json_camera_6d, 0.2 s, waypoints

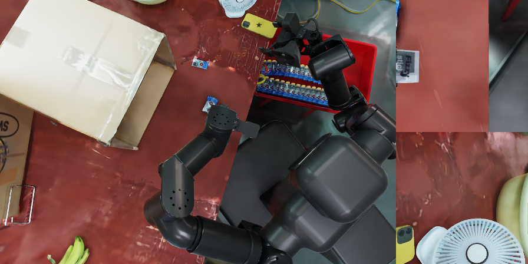R 255 -373 1094, -70 -35 62, 50 -86 7, 105. L 79 -32 1087, 4 4 100, -31 95 -2, 27. Camera 1181, 0 -10 -100
{"right": {"position": [0.255, -0.373, 1.094], "rotation": [-0.515, -0.359, -0.778, 0.498, -0.864, 0.069], "gripper": 0.105}, "left": {"position": [0.079, -0.032, 1.087], "rotation": [0.950, 0.309, -0.048, -0.311, 0.950, -0.023], "gripper": 0.027}}

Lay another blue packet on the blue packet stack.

{"right": {"position": [0.255, -0.373, 1.094], "rotation": [-0.515, -0.359, -0.778, 0.498, -0.864, 0.069], "gripper": 0.105}, "left": {"position": [0.070, -0.054, 1.084], "rotation": [0.786, 0.617, -0.044, -0.618, 0.787, 0.004], "gripper": 0.021}}
